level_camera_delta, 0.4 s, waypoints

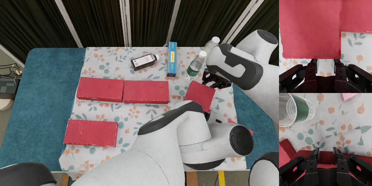R 336 722 337, -17 98 -4, 89 14 -43, 29. L 229 728 98, -5 99 16, 90 12 -43, 29. Camera 852, 1 93 38, 100 -1 0

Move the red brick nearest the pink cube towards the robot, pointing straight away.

R426504430496457498499 L514490451501458497500
